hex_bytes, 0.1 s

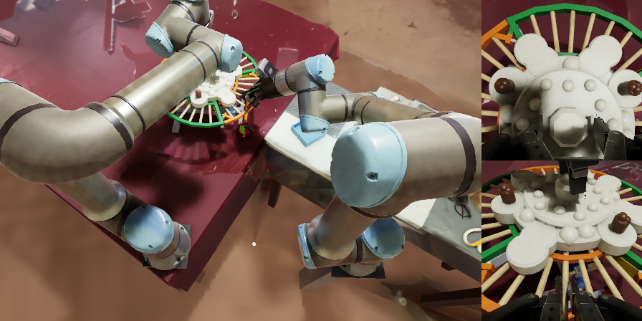R 8 777 664, -63 70 34, 43 -5 90, 11. L -124 717 733, 1 98 19, 97 3 -22, 60. Camera 975, -1 88 47, 100 1 0

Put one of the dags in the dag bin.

800800800800800800E0B80D8047BA8008008004E6
